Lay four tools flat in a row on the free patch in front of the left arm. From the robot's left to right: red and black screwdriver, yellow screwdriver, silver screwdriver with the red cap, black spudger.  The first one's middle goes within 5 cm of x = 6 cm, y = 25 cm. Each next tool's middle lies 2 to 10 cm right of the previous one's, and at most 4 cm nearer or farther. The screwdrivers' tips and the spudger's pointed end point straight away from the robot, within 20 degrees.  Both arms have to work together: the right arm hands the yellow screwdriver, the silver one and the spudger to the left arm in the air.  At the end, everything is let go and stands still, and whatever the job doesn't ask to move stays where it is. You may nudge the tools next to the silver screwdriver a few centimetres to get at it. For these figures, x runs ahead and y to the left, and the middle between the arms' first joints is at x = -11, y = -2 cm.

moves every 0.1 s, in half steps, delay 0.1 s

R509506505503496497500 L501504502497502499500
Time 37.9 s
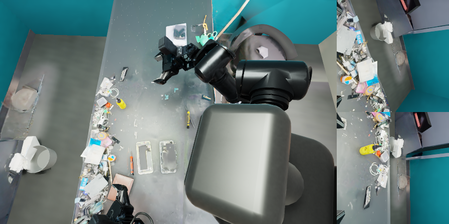C573 R479664349418557501503502600107e585658308 L441663222428557539547498588107e539659168

R518510512508492493500 L502510506495504498500
R524516516510492492500 L503512507494506496495
R524518518510492492500 L504512509494508496495e473496476
R526520518509492490500e537478533 L502510510495508498500e472494472
R524518518509492490500e536474537 L496512500492504497500
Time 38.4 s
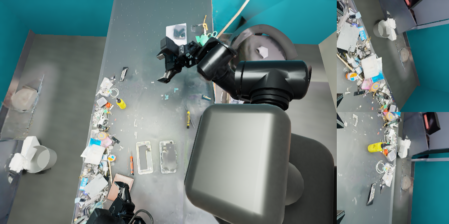C573 R483666352421561500496495600107e590656312 L442665224432561540551500586102e536659166

R524516518509492490500 L500510504494504496500
R524516516509492490500 L502508510497506497500e477494479
R523516515509492490500 L504510509497508497500e476490473
R524516516509492490500 L498512501492506497500
R524516518509492490500 L500512506492506497500
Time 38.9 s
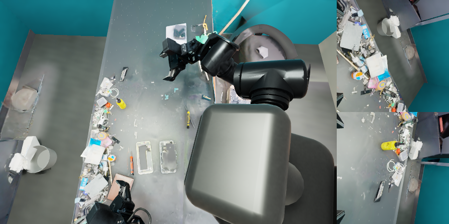C573 R488670355426567499488488599107e597651319 L442668225436565540555503583102e530658162

R524516518510492492500 L500510511495506498500e476494482
R524516516510492492500 L501510508497506497492e475490475
R526518518509492490500 L499512503494506496492
R526518518509492490500 L502512506494506496494
R526518518509492490500 L502512510495506498500
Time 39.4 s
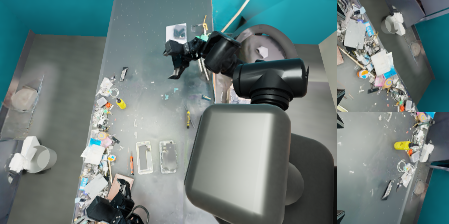C573 R494673359431572499479481596107e602646322 L443671226440569540559505580095e525657160

R524516516509492490500 L504512509495506498500e472488479
R524514518509492490500 L503512507494506496500e467486476
R524516518510492492500 L499512503492506497500
R524516518510492492500 L500512506492506497500
R526518518509492490500 L501512508494508496500
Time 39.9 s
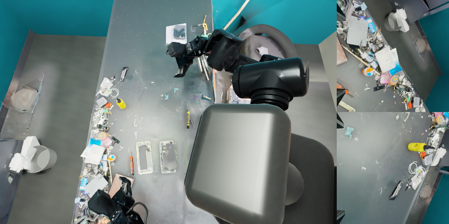C573 R499676363436577500471475592107e607641325 L443674228444573539563507577094e519655157

R524516516509492490500 L501510508496506495500e472488483
R524516516509492490500 L503510507495506498492e471486481
R524514516509492490500 L500514504493506498492
R526516518509492490500 L503514507494508496494
R526516518509490490500 L503512507494506496500
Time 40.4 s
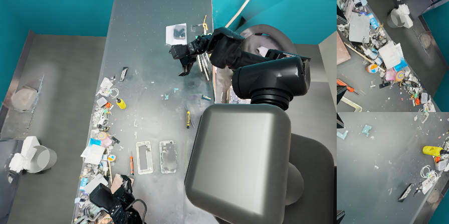C573 R504680367442581502462471588107e610636328 L444677230448576539568508573087e513653155

R526516516507492491500 L503510507494506496500e467480481
R524514516508492493500 L503512507494506496500e464476475
R524516516510492492500 L499514503492506497500
R525516520509492490500 L503512507494508496500
R524516518509492490500 L501510508494508496500e469482486
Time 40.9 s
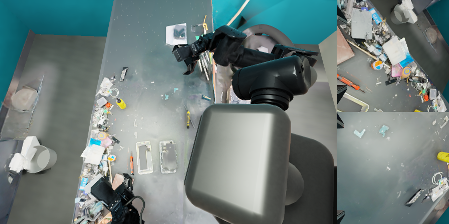C573 R510684371447585504453467582107e614632330 L445680231453580537572509569087e506650153

R524514518509492490500 L501510508495506498500e467476481
R524514516510492492500 L500514504493506498492
R524514518510492492500 L505514507494506496492
R526516518509492490500 L503512507494506496494e467478492
R524514518509490490500 L504510509494506496500e462472485
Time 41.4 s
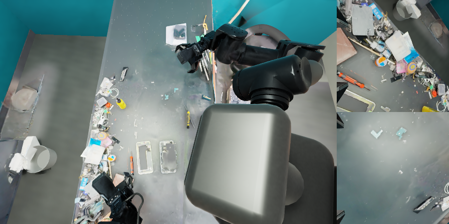C573 R515687375453588507445465576107e616627332 L446683233458583536576510565079e500647152

R522514517508490493500 L501512504492508497500
R523512519506492493493 L500512506494508496500
R524512518505490491493 L500512506495506498500
R523512521505490491495 L504512509495506498500e467474492
R525514520503490492500 L506512509494506496500e461468489
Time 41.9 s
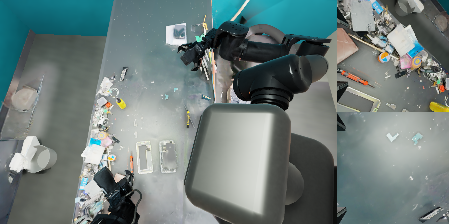C573 R520690379458590508436464568101e617623334 L446686235463586534579510560079e494644151

R524512518504490494500 L500512500492506497500
R523512521502490495492 L500512506494506496492
R523512521502488493492 L503512507494506496492e471480503
R524512523502488493493 L504510509494506496494e466474501
R523512521502488493500 L499512503493508498500
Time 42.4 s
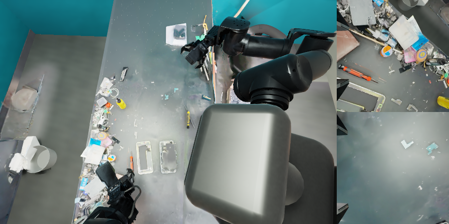C573 R526693383462592506428467560094e618619337 L447689237468589532583510555072e487639151

R523510519502490495500 L500512506495506498500
R523510519502490495492 L503512507494506496500
R523510521502490493492 L504512509494506496500e468474506
R523510521502488493494 L501510508494506496500e464468501
R523510521502488495500 L498512501493508498500
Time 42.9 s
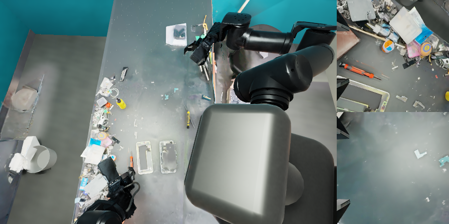C573 R531696387466594503420470552086e617616340 L448692239472592529586510550071e481636154

R523512521502490495500 L500510506495506498500
R521512522502490493491 L503510507494506496492
R521510520503488492491 L504512509494506496492e472478511
R521510522504488494494 L504512509494506496495e470472510
R523512521502488495500 L501512502492508497500
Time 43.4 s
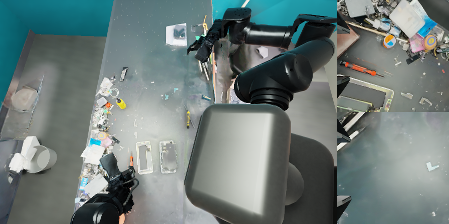C573 R536699392471596501414473543078e615613344 L449695240477594526589510545064e476633157

R523510521502490493500 L500510504495506498500
R521510522502490493491 L501510508495506498500
R521510522502488495491 L503512507494506496500e476480516
R523512521502488495494 L503512507494506496500e472474515
R523512519502488493500 L499512503493508498500
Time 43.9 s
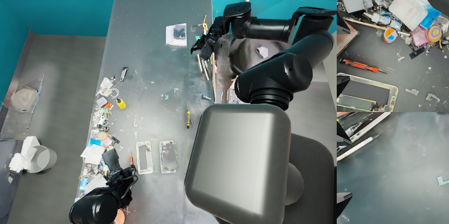C573 R541701396475597500409476533070e613610349 L449698242481596522591509540064e471630160

R522512517502490493500 L500510506495506498500
R522512517502490493491 L503510507494506496492
R524512518502488493491 L505512507494506496492e478480520
R523512519502488495494 L503512507494506496494e476476520
R523512519502488495500 L500512504492508497500
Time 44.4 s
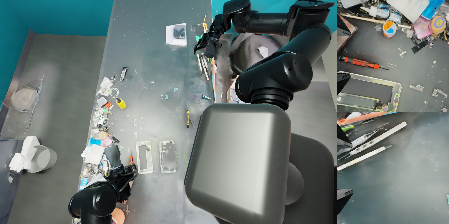C573 R547704401480598499405481523062e609608353 L450701243485597518593507535057e467627165

R522512517502488493500 L500510506495506498500
R523512519502488493492 L503510507495506498500
R523512519502488493492 L502512506494506496500e479480523
R523512519502490493494 L501512508494506496500e477474524
R519510516502490495500 L497510503493506498500
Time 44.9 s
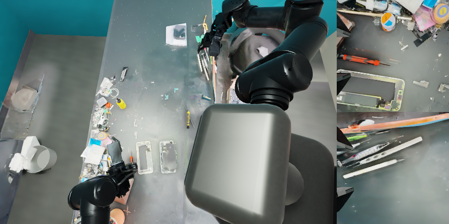C573 R552707405485599498402485513055e605606357 L451704245490598514595506529056e464624170

R517510515502490495500 L500508506495506498500
R513506512500492496500 L501508504496504500500
R511506511500492496500 L501508504496504500494e485482517
R511506511500492496500 L504510505497506497494e484478519
R511506511500492496500 L500508504495506498500
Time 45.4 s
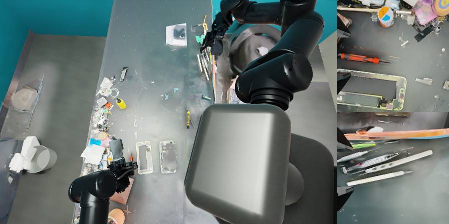C573 R556709408489599498401489505054e601604360 L452706246492599511597505525052e461621174

R509506512503492497500 L498508505496504500500
R508504510503492497500 L501508504497504499500
R509504507501494497500 L501508502497504497500e490484517
R507504508501494497500 L501508504e488480518
R507504506500494496500 L497506503496502500500
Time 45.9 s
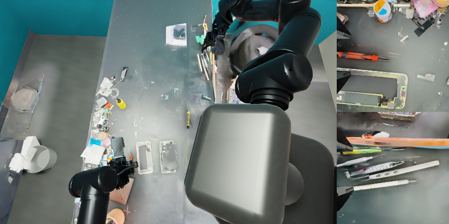C573 R558710410492600499400492499054e598603362 L452708248495600509598503522050e459619178

R505504507 L501506502
R505504507501494497500 L503506503495504498500
R509504507500490496500 L503508503495506498500
R507502506500488496500 L500508506495506498500
R507502508502490495500 L501508504495506498500e490482523
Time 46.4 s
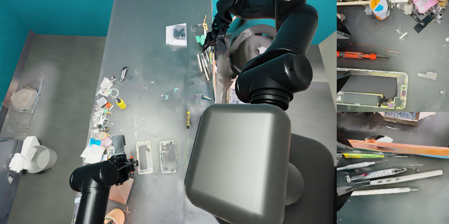C573 R560711412495600499400495492054e595602364 L452710248497600505598502519050e457617183

R507504506502490495500 L500508504495506498500e490478523
R507504506500490496500 L498508501495506498500
R504502505500490496500 L496506501495504498500
R505502507502490493500 L501506502495506498500
R501502504500494496500
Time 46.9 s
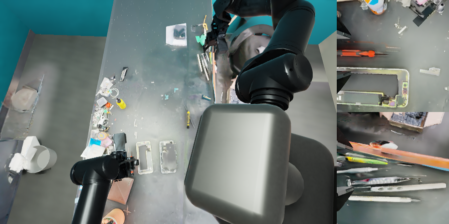C573 R562712413499600500401499484054e592601366 L453712249500600501599500514050e456615188

R501500502 Le497490508
Le495490504
hold
hold
hold
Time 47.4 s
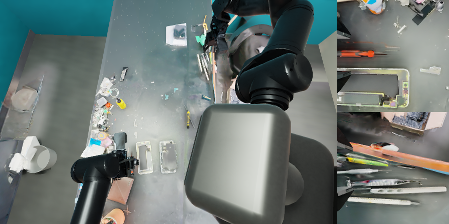C573 R562712414501600500402500482054e590600367 L453712250500600500599500513050e455614189

hold
R498510505500498500460 L500502500500500500471
R495522509500496500460 L498504501500500500471
R492524512502496499470 L498506501500500500481
R495514510501498497489 L498506501
R500512506 L499508503
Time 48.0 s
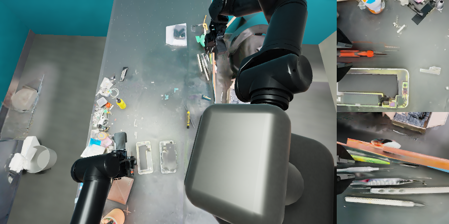C573 R561716415500600500402500481015e585600369 L452713250500600500599500513022e456614190

R497512508 L499510503e498494512
R487516505501498504500 L499516503e499496513
R481516505 L494520502
R488514503 L495526504
R491512504 L500530504
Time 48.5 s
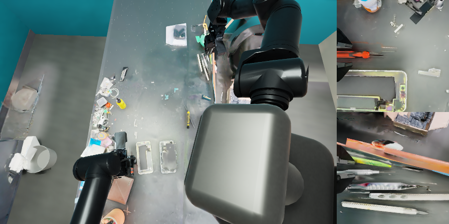C573 R561720416501600500402501479014e583604369 L452716251500600501599500513022e456614192

R493510503 L501530502
R494508500 L499526503
R496512500 L500522500
R500518500 L502518499
R497516499 L501514497
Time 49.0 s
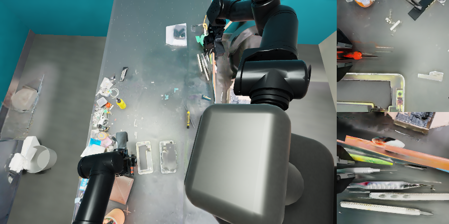C573 R561722417500600501402500479014e583609368 L451722252500600500599500513022e457616195

R497512497 L501510497
R497506497498500501486 L500506500500500500478
R497502499500500500486 L502504499500500500478
R497500499500500500491 L500502500500500500489
R499500498500500500491 L502502499500502500489
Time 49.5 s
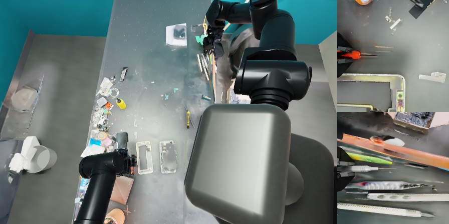C573 R561724417500600500402500479009e582611367 L451723252500600500599500513012e457617195

R499492498500500500491 L502492499500502500489
R500484500 L502484499
R503474503 L497474499e498498490
R505470502 L494470500e497496488
R507468502 L497470503
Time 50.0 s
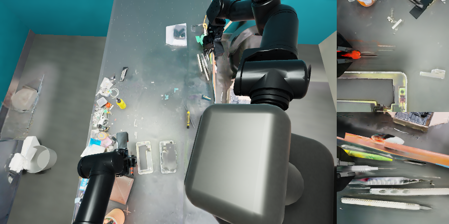C573 R559720416499600500402499480009e583607368 L452720251500600500599500512012e457616194

R511470500 L499468503
R513480499 L496474501
R518494497500496494491 L496486501
R513500495 L497496499
L496498501
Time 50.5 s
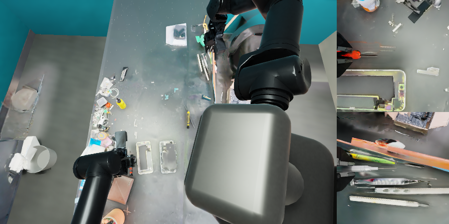C573 R560715417500600500402500479009e580597371 L452715251500600500599500512012e456615192

L496498501
L496498501
L496498501
hold
hold
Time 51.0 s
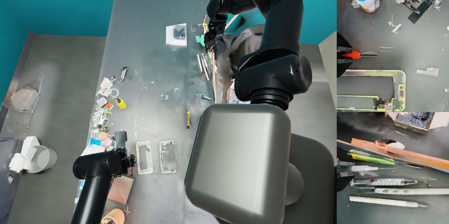C573 R560715417500600500402500479009e581597371 L452715252500600500599500512012e456615192

hold
hold
R496498491497502497491 L504498488502494499490
R491494482496504495491 L508496477504488500490
R488494485 L511500479504490499490
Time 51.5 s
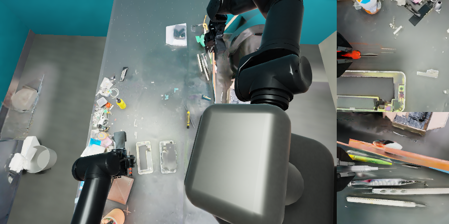C573 R560715415502600499402502480009e581597371 L451714250499600501599500515012e456615190

R487494484496504500491 L516500481504490499490
R490494476494504496491e509504496 L515498479506488498490
R486490475496504495491 L517498472507488497490
R483492474494506496491 L515498473506488498490
R486494475494506496491e506502498 L516498474506488498490
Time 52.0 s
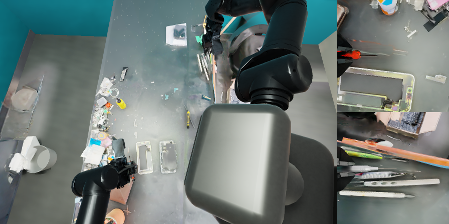C573 R558713410506600495402506483009e585599369 L454714245500600506597499525012e457616180

R489492477496504495491 L516498474506488498490
R482490475495504498491 L517498472506488498490
R483490474494504496491e504500499 L515498473506486498490
R486490475493504494491 L515498473506486498490
R487492477494504496491 L515500473506488498490
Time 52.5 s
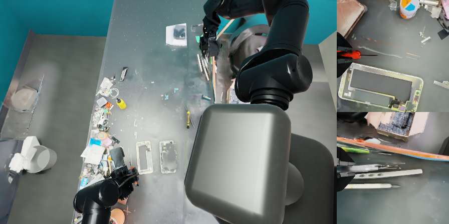C573 R555711403512599490401510486009e587600369 L456713238499599511593497535012e460616168

R487492477496504495491 L518498474506488498490
R486490475496506495491 L517498472506488500490
R487492473494506496491 L517498472506488500490
R486492475494504496491 L516498470506486498490
R486492475493504494491 L516498474506486498490
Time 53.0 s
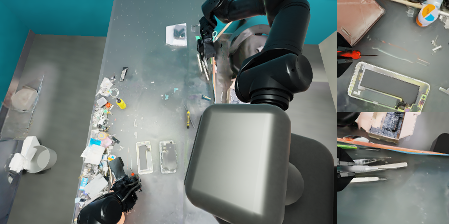C573 R553709397516597484402514490009e587600368 L459712232498599516589494545012e465616157

R486490475495504493491 L515498473504488499490
R489492477495504493491 L518498474506488498490
R485492474494504496491 L517498472506486498490
R488492475495504493491 L516498470506486498490
R488490475496504495491 L515498473506488498490
